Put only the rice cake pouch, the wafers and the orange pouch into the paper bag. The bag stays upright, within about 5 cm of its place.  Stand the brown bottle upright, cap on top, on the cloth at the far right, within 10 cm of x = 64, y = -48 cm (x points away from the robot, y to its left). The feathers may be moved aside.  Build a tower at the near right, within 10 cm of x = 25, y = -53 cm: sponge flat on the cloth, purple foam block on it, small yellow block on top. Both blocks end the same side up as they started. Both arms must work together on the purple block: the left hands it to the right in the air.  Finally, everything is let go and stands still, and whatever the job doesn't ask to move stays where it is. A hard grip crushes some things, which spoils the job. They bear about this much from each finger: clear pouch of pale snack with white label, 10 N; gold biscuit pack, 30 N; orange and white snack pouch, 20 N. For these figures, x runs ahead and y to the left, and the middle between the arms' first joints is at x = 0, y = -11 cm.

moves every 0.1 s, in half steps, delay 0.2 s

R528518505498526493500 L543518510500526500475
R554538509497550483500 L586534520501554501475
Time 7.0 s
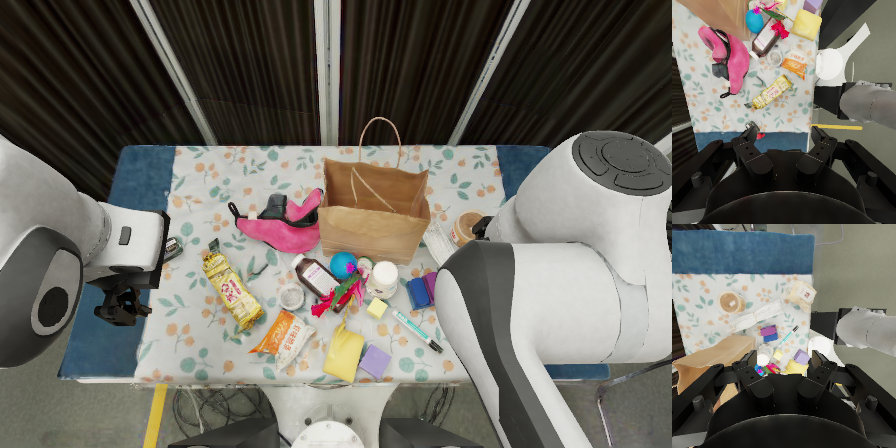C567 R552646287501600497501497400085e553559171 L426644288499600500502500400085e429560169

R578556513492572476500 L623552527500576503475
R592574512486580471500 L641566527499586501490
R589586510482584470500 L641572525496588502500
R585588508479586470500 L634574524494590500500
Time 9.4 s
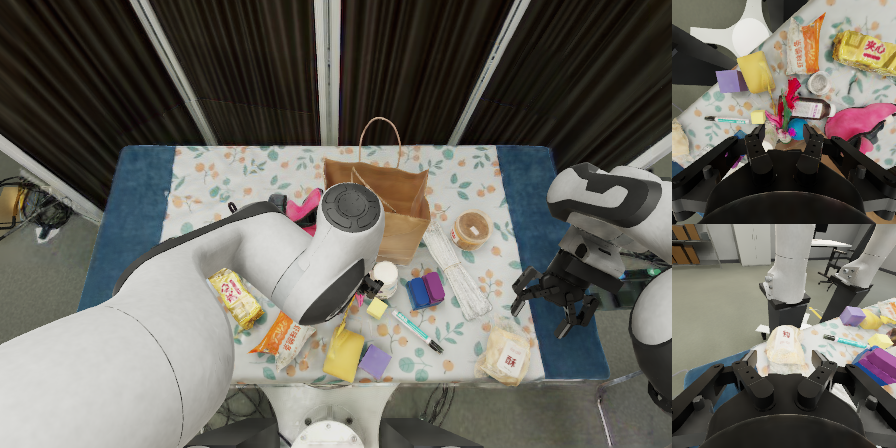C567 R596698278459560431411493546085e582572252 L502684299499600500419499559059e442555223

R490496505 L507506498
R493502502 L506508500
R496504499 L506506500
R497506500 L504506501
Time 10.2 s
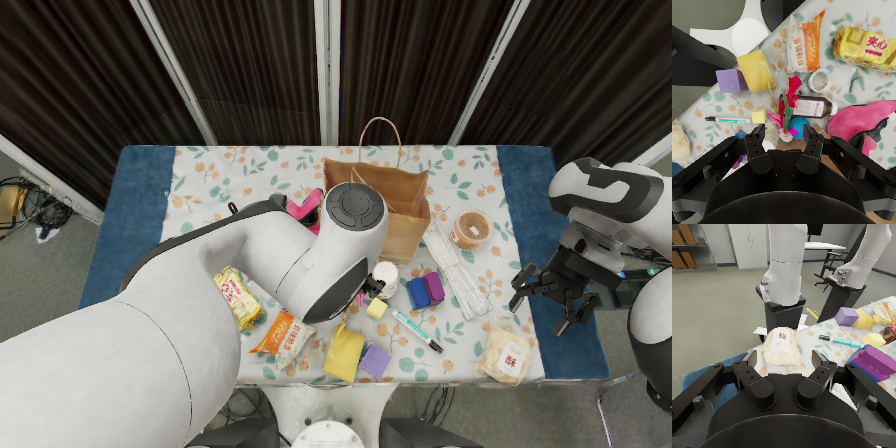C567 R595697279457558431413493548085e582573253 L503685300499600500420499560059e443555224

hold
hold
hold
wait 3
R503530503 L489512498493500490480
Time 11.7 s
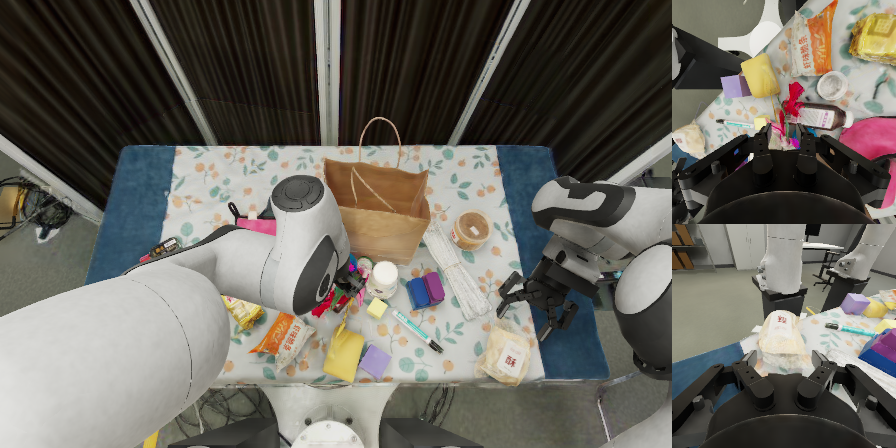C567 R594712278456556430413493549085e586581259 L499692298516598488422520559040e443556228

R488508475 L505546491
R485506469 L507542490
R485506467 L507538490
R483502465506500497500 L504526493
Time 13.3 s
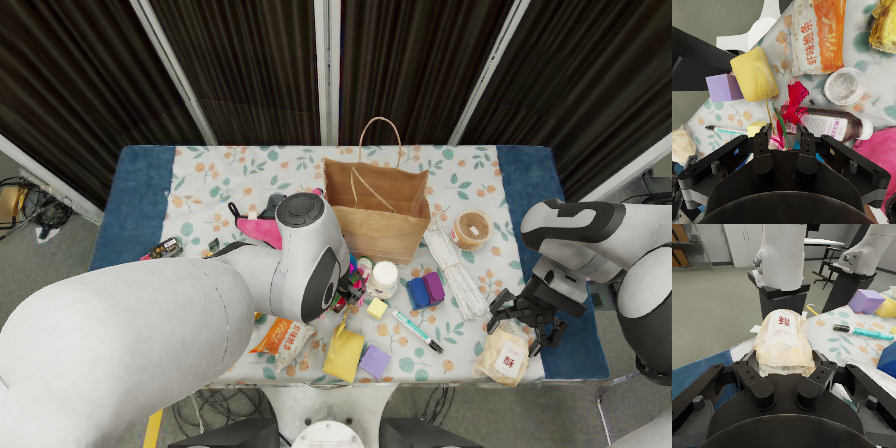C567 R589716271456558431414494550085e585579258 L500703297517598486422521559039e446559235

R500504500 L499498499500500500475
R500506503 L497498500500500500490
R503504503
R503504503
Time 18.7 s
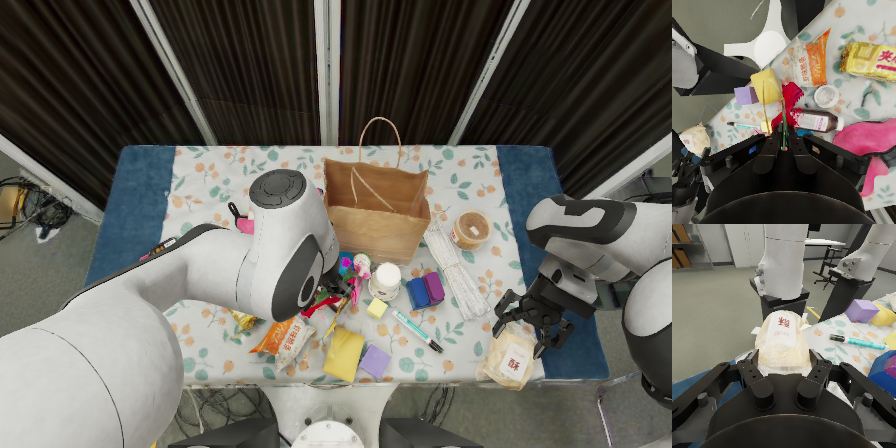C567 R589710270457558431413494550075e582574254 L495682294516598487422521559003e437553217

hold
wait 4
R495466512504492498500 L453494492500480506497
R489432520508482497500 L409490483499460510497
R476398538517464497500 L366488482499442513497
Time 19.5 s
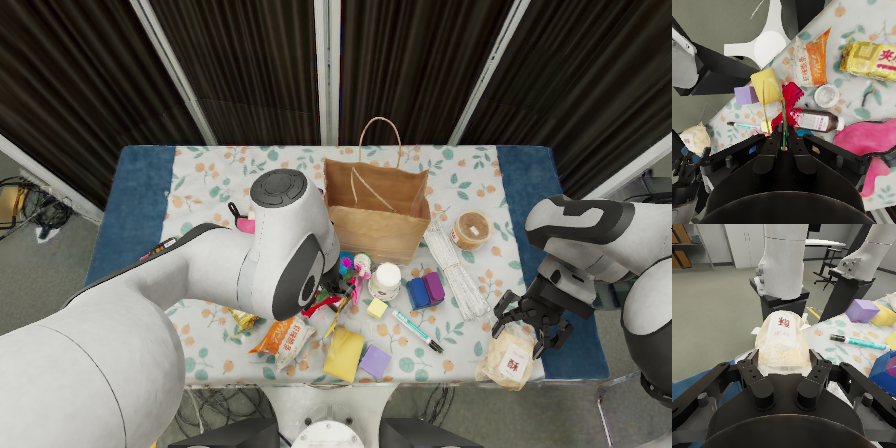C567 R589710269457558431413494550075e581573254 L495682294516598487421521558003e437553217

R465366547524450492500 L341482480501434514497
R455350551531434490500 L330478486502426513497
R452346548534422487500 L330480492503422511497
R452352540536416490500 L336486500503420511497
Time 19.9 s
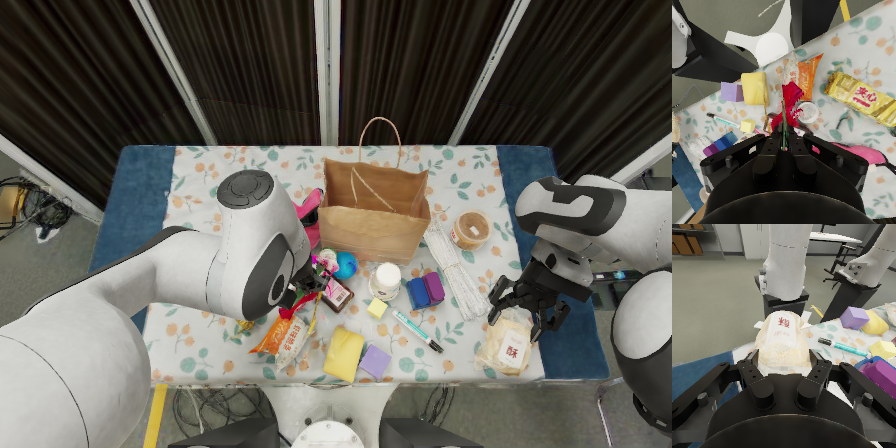C567 R585701278466564431407490537075e575568250 L479683295513599488407516533003e434552214

R455360534537412493500 L340494507503418511497
R459372530534410496500 L348502511505416513497
R463382531534410499500 L350510514508414512497
R466392531531410502500 L356516511509414514497
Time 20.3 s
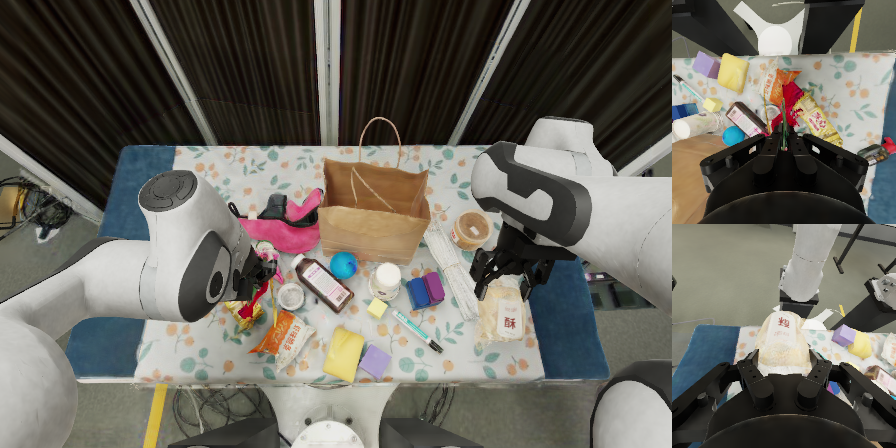C567 R574681290493578438401487495075e561558236 L455682298510599492401509492003e430552207

R467400535531410505500 L357522507509414514497
R469408536531410507500 L363528495508414515497
R470412538530410509500 L365536486508414518497
R470418535529410510500 L372544471508416521497
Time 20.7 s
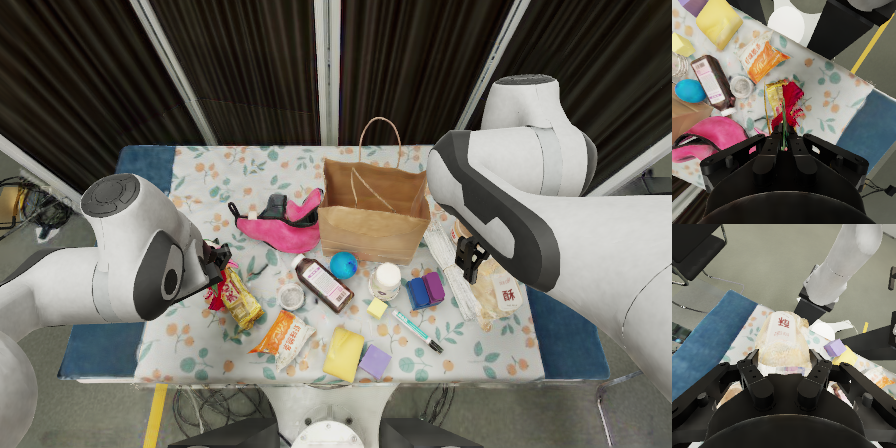C567 R564665299511588453414485451075e553553222 L433684301505600498414503449003e429552207

R469422534526410510500 L380552456508418521497
R467430532522412512500 L399562447506428520497
R464434530519412515500 L416570444505438518497
R461440530515414519500 L443574453503454514497
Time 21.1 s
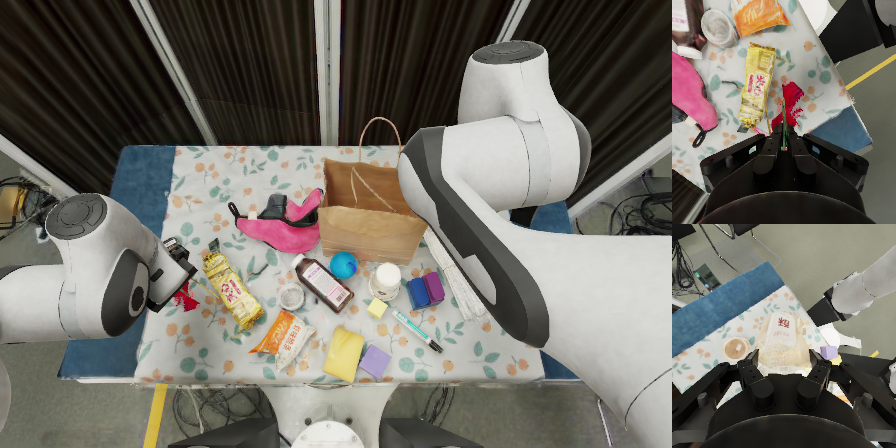C567 R556653308517595474446487417075e550552212 L413689297493600500444496417003e429552209

R457442531511414524500 L463578463503468508497
R454444531508416527500 L484574479503482503497
R455444534504416528500 L497570489501492499497
R452448534500416527500 L504550496
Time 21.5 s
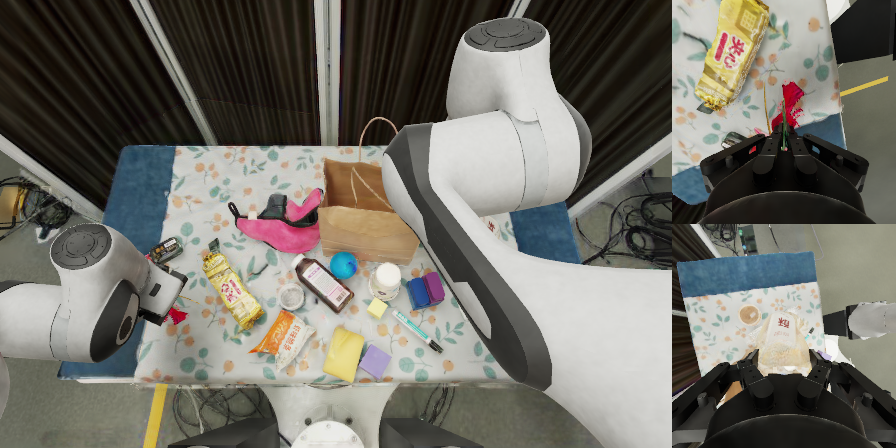C567 R549646314514598488490489401075e550552206 L403699290485599498466493406003e427552215

R450452536497416527500 L504530501
R449458537490416526500 L502514504
R449466537484416526500 L499504507
R449472540480416525500 L499500504506498500527
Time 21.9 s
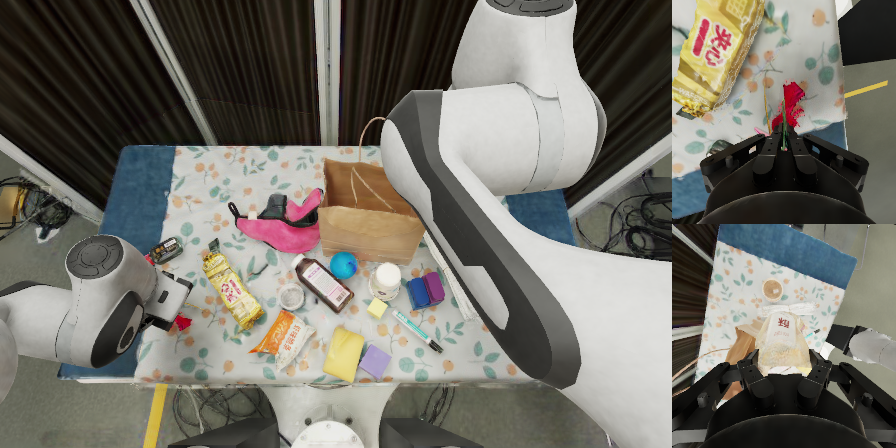C567 R541638319503600493536493407075e551552207 L403706289485599497468492406003e424554223

R451476544477416522500 L499502501504498498527
R452478543472416521500 L500502500504498498527
R452478543470416518500 L500504497501500499515
R452482543469418515500 L503504494
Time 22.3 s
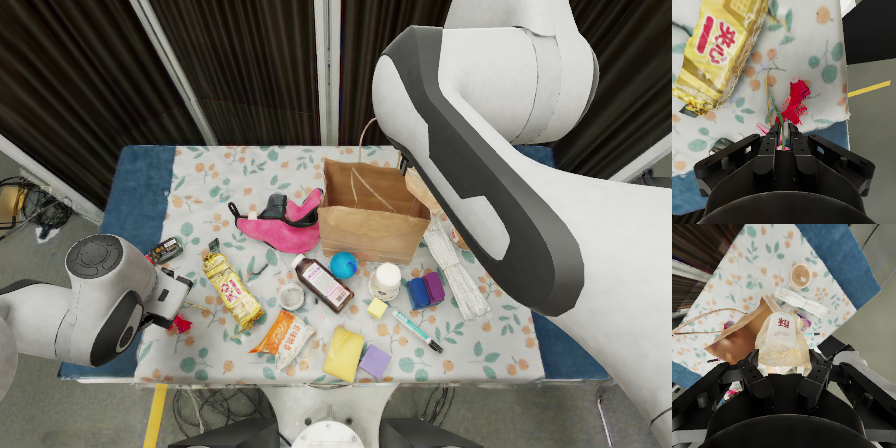C567 R533634324494599484573493432075e551553217 L403706290485599498468494405020e423554223

R453486541468420514500 L503504494
R460500537471430508500 L503502494
R469512534475440504500
R487510526483460498500
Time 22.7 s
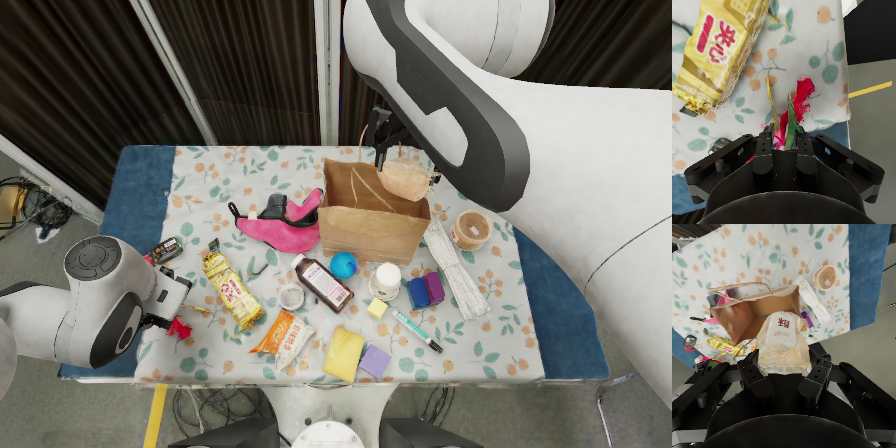C567 R525633328495595468595495470075e549556233 L403706290486599499469494405030e423554224

R505500518490476493500
R516488509497488492500
R523480502498492490500
R524478498501494490500
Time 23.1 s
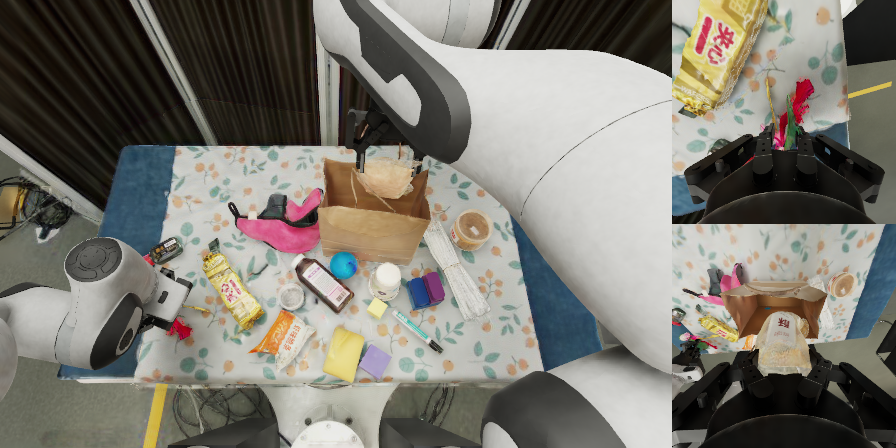C567 R519637332498591459599497489075e547561244 L403707289486599499468494405030e423554224

R524480498501494490500
R518486498501496493500
R511490497
R508496497
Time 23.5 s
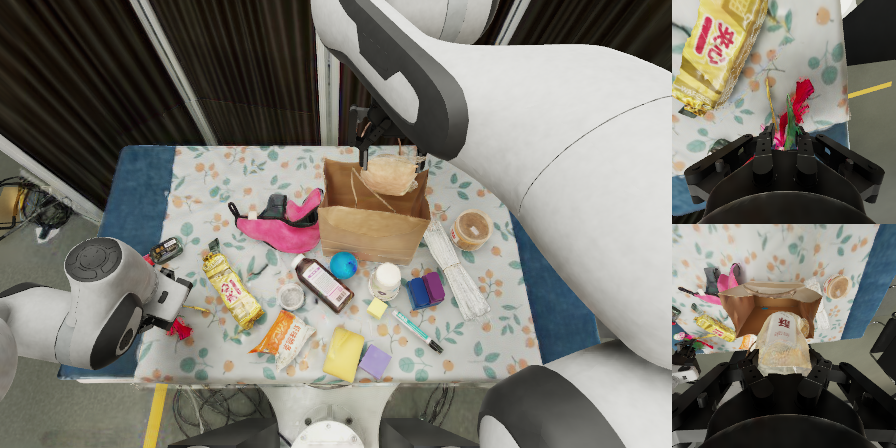C567 R521635333501591459599495491075e547562245 L403707289486599499468494405030e423554224

R506500497
hold
hold
hold
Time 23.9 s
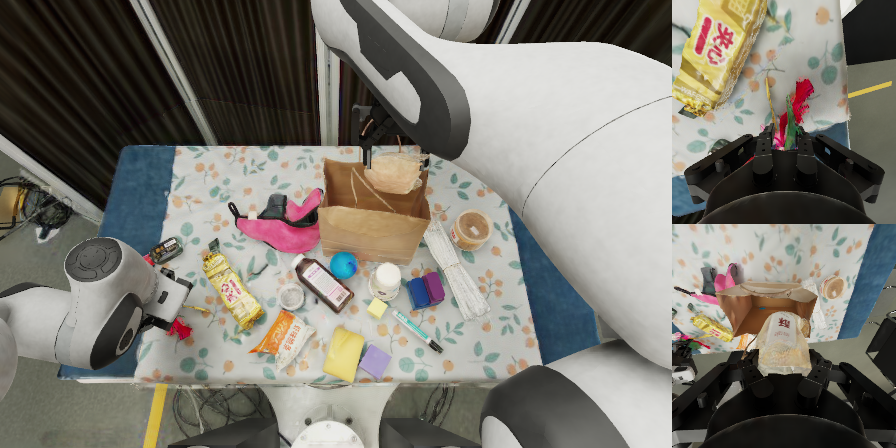C567 R522635333503591459599493492075e547562245 L403707289486599499468494405030e423554224

hold
hold
hold
hold
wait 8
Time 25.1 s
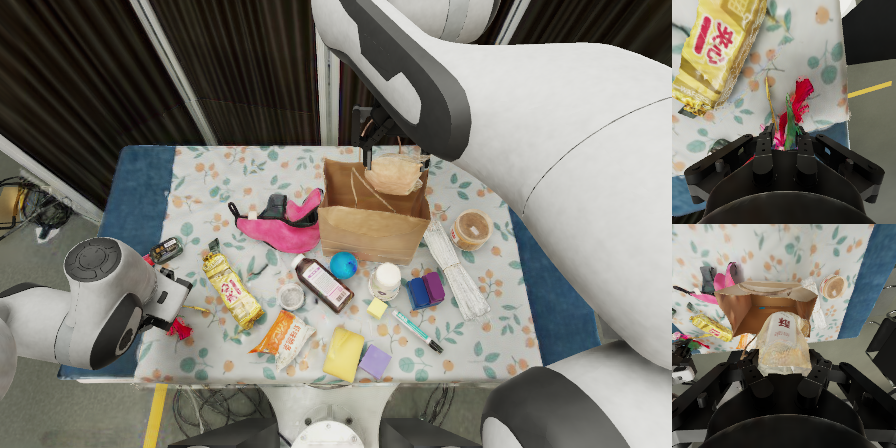C567 R522635332503591459599493492075e547562245 L403707289486599499468494405030e423554224

hold
hold
hold
R497518503506500500500 L504468501500500500540
R497536503510500498500 L510440501500500500540
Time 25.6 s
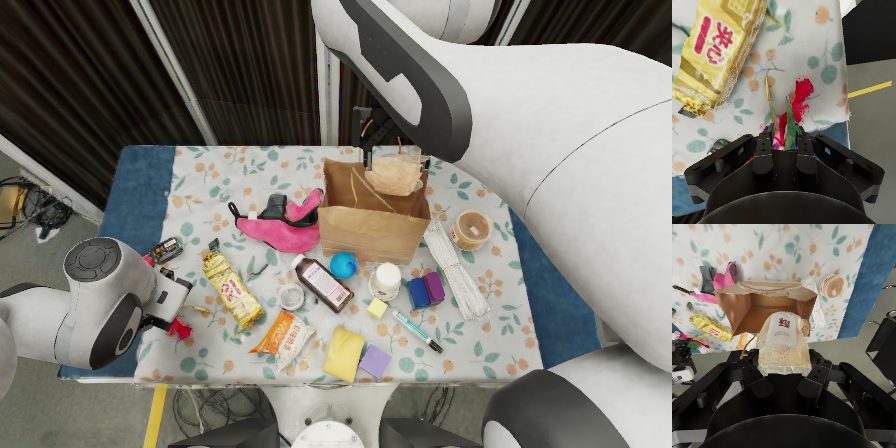C567 R522634332503591459599493492075e547561244 L403707289486599499468494405030e424554223

R499562501510500498500 L519416506499504499540
R500582497510500498500 L530402509497508497528
R500594494511500497500 L555410529494524489516
R501598493511498497500 L571424547491538481500
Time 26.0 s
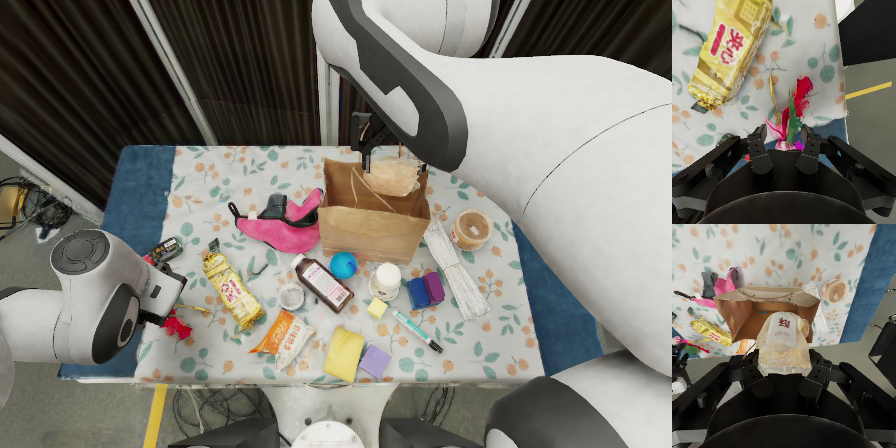C567 R522640333502593463599494491075e547561243 L403700291487599499467495406060e427553218

R501598493513498495500 L595448550488556475500
R500594492514500497500 L611470548483568474500
R498592493515500495500 L625490521482578478500
R500590494517500497500 L634504499482584484500
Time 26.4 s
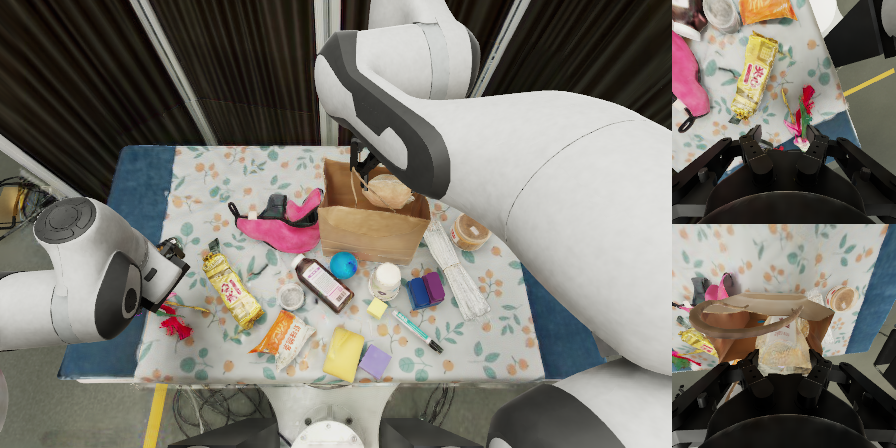C567 R522656333503595468599494491075e547560242 L413688298495600499447497415070e431552208

R500590494517502497500 L636518474483588489500
R500590494517502497500 L637524455486590492500
R498588496515504495500 L637526441487590493500
R497590497515504495500 L632528432487590496500
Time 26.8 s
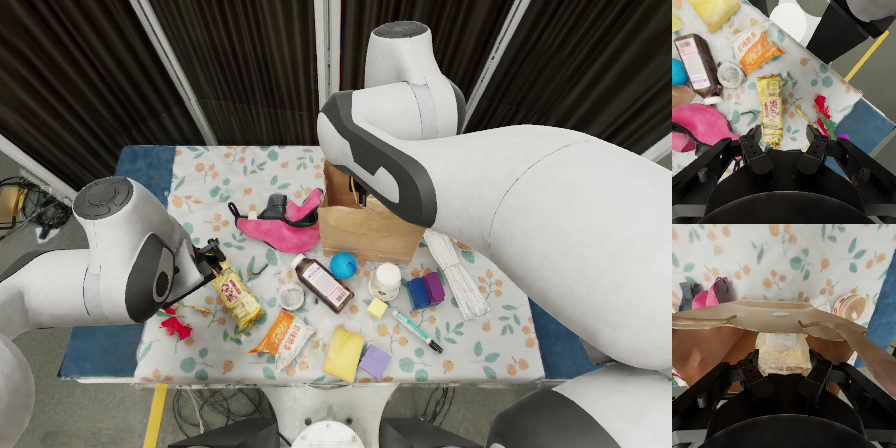C567 R522671333504597476600494492075e547560242 L432685298501600495415498447070e431552207

R496586502515506495500 L623526426487590496500
R496588504513506495500 L616524425489592498500
R495584509510506495500 L602524431487588499500
R495582512510506495500 L593526436486584501500
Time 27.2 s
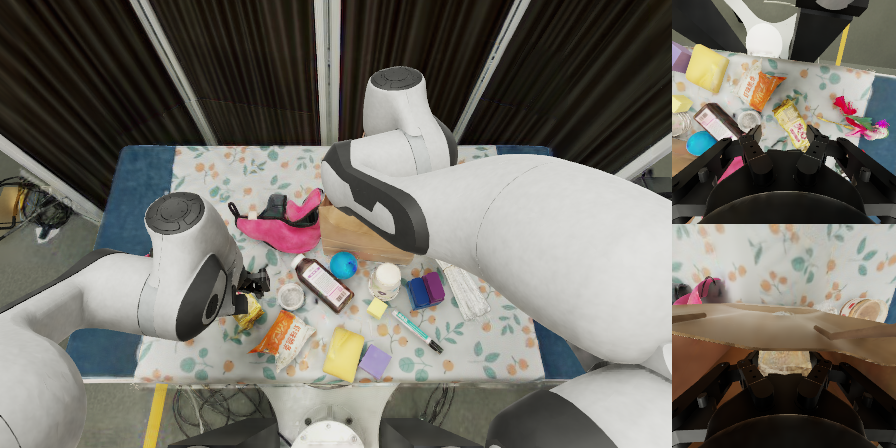C567 R522683331505599484600494493075e547560242 L451689291499600491400498494070e432552207

R493560516507508496500 L577536443485574502500
R495540517503508497500 L566548450483568503500
R496522519501508499500 L543546463486546503500
R498512520501508499500 L523540478487526505500
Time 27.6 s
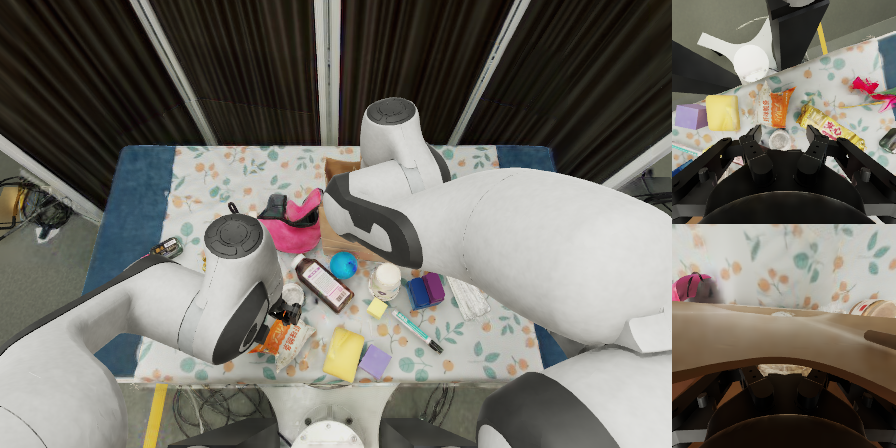C567 R522693330506599488600494493075e547562244 L465691283495599489407499537070e434552206

R498510520503508497510 L510530493493512504500
R498510517500508497510 L506522500496506504500
R498510517500506497509 L507518504496504504500
R498510514 L507518504497504503500
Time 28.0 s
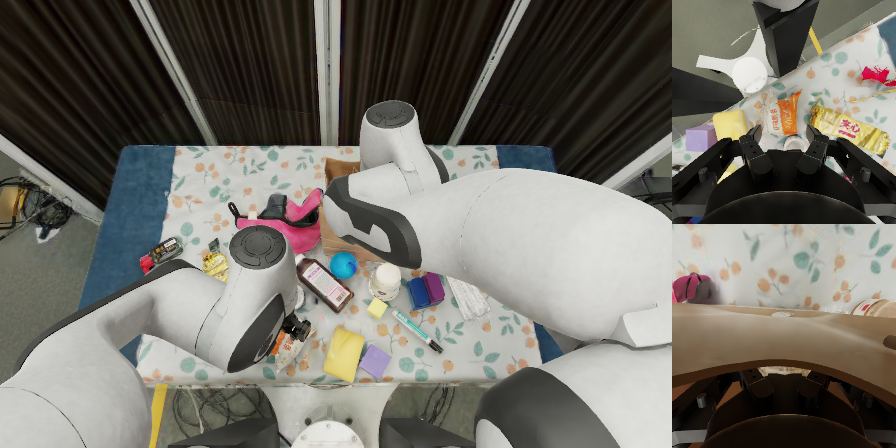C567 R522694330506599489599494492080e546562245 L468694278493599486413501549070e435552209

R498508514 L507516504
R499506510 L506514503
R499502504 L504510501
L501504501
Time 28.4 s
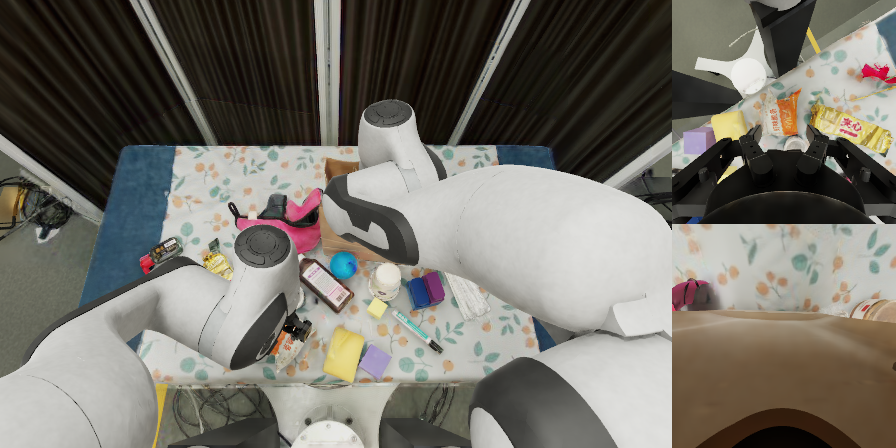C567 R522695332506599489599493490085e546563247 L469695279492598485414501551070e436552211

R500496497
R501494496 L500496500
R501496496 L499494499
R501496496 L499494499
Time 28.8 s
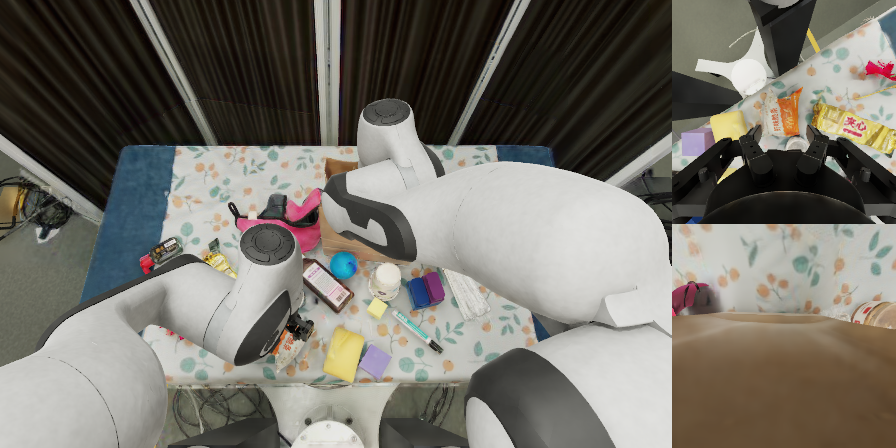C567 R522696333506599489599493490085e546564248 L469697279491598484414501551070e436552214

R501496496 L496494499
R501496496 L496494499
R501496496 L496494499
R501496496 L496494499
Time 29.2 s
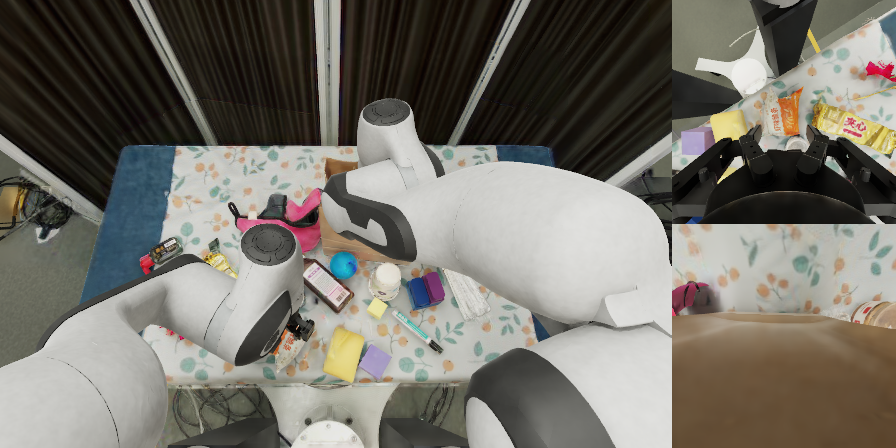C567 R522696333506599488599493490085e546564248 L469697279491598484414501551070e436552214

R500496497 L496494499
R501496499 L496494499
R501496499 L496496499
R501496499 L496496499
R501496499 L496498496
R501496499 L496500496
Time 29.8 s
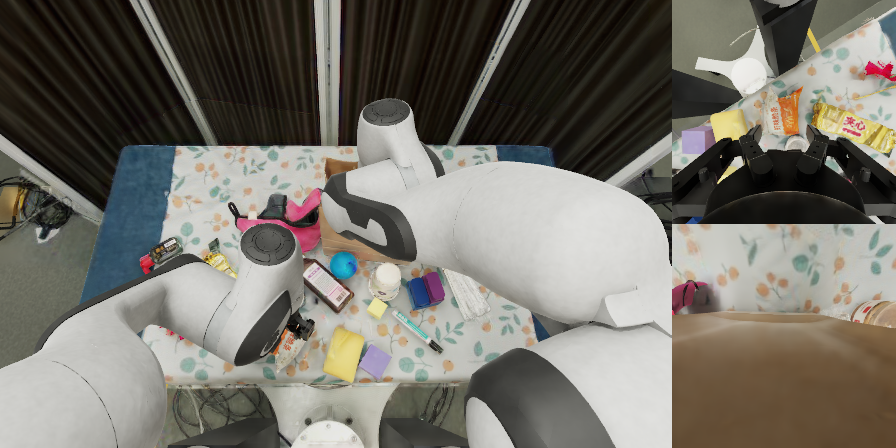C567 R522696333506599488599492490085e546564248 L469696279491598484414501551070e436552213

R501496499 L496500496
L496500496
hold
hold
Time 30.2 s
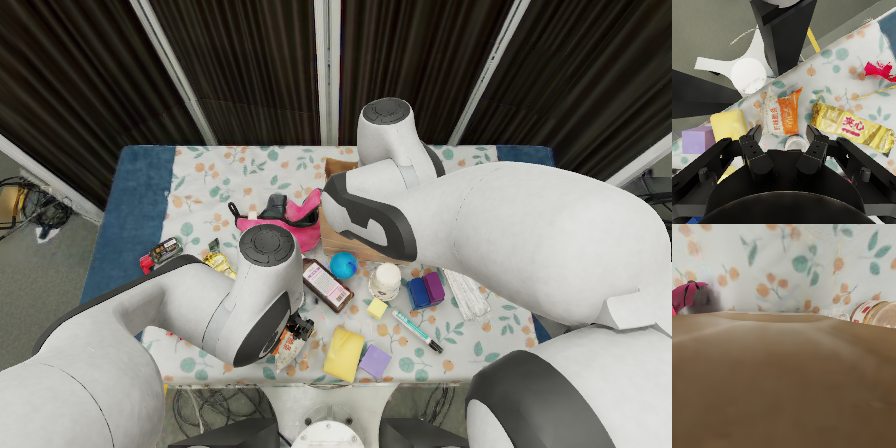C567 R522695333506599488599492490085e546563248 L469696279491598485414500551070e436552213

hold
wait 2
R499472501 L504528501
R496444504 L509556503
R496412507501500501500 L508570500
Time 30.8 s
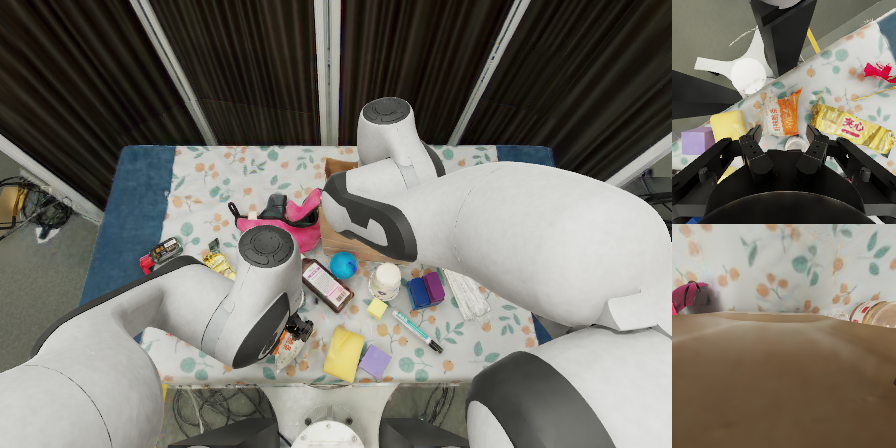C567 R522695333507599488599492490085e546563247 L469696279491598485414500551070e436552213

R492390512503500503500 L508580494497498500500
R489372509506500505500 L510576493
R487366505507500507500 L510566495
R485362502507500510500 L511556500
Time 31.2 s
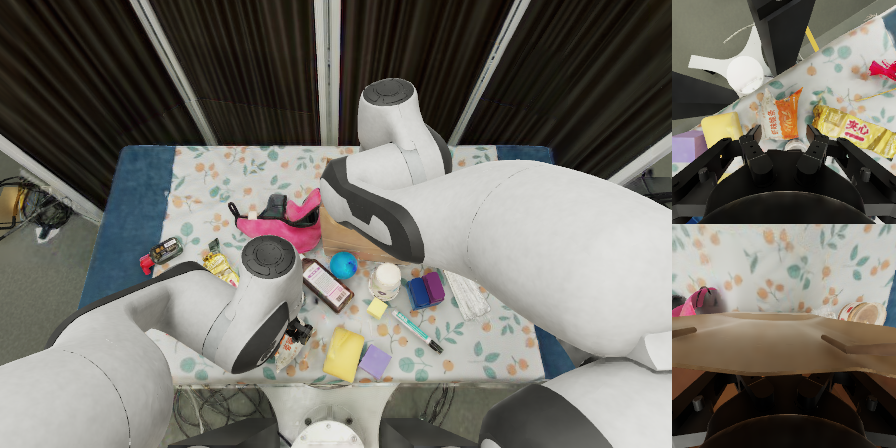C567 R523683334508599489599491489085e547560241 L468701278490599486414498551070e437553217

R482360499508498512500 L510550501
R494374489506506514500 L509548503
R509390481505512515500 L509548503
R547428462503530514500 L506554500
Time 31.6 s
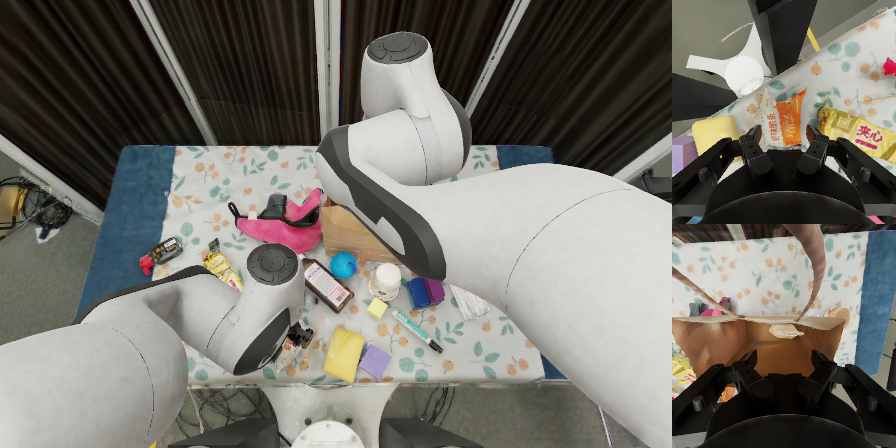C567 R523662334509599495599491488085e548556230 L468707277490598485414498551070e438554223

R580458446502546513500 L503560497
R606492430502562513500 L500564494
R617510415502574513500 L497566494
R616522411503582511500 L498554496
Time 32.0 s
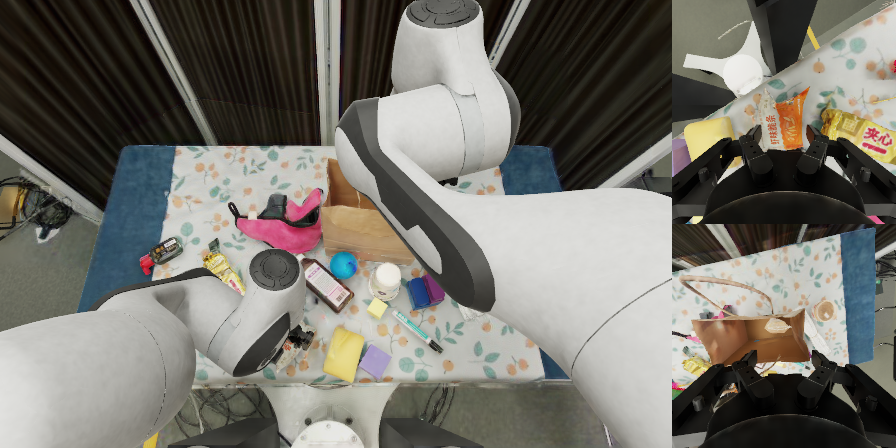C567 R532649330506600496596493473085e550553219 L468711276489598486414498551070e439555227

R607524414507586510500 L501542499
R595528424510588510500 L504532501
R584530433512588508500 L506526505
R573534442512590508500 L506522505
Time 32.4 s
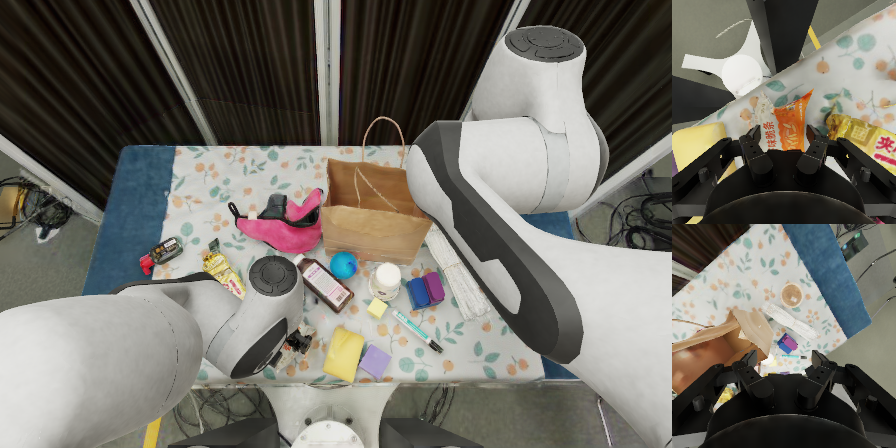C567 R553651318504600494577493436085e552552208 L467715275490598485414499551070e440557232

R566534450512590505500 L504522504
R556536454512592505500 L504518504499498499481
R552536459512592505500 L506512505499498499481
R547536462512592505500 L506506505499500499481
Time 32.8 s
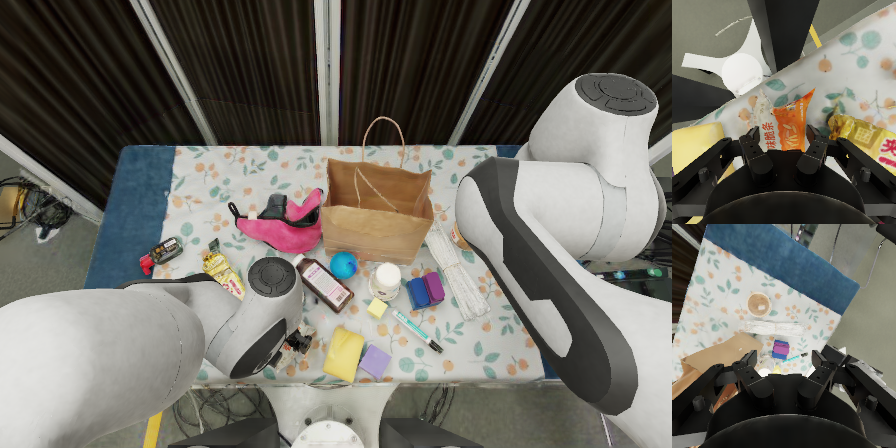C567 R567656308503600495540494409085e552552200 L467717275491598485414499550070e440558234

R544536462510592504500 L504500504
R525524476509564505500 L503496503
R507514490509538505500
R493504502509516505500 L500496497
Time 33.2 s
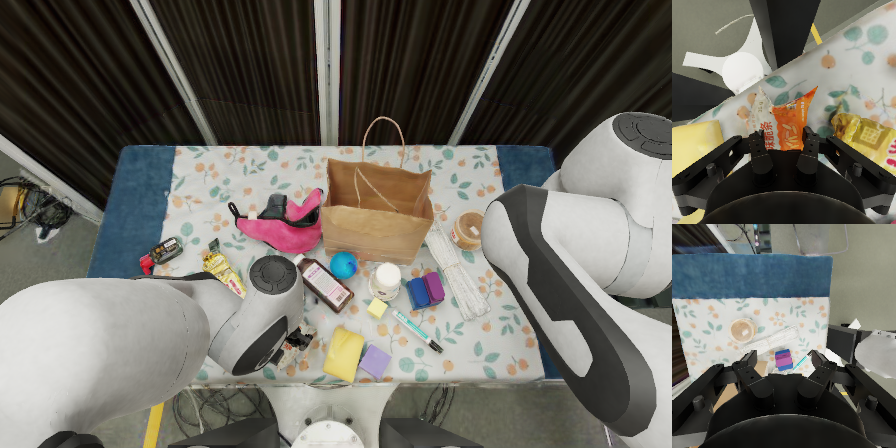C567 R577661302503600495495496400085e551552197 L467719276491598484413500550051e441559236

R486500509509508505500 L498496496
R486498509509506505500 L498496496
R486500509509506505500 L498496496
R489500506507504504500 L498496496
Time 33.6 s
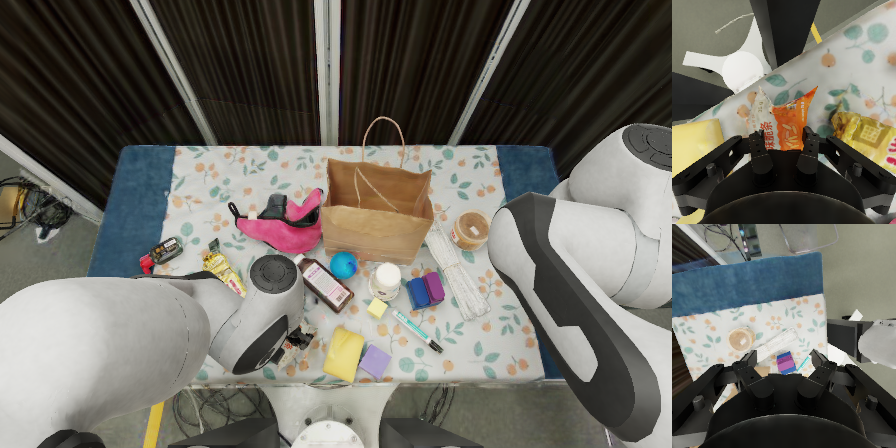C567 R578662300502600496485496401085e550552196 L468719276491598485413500550051e441559237

R493500502 L498496496
L498496496
L498496496
L498496496
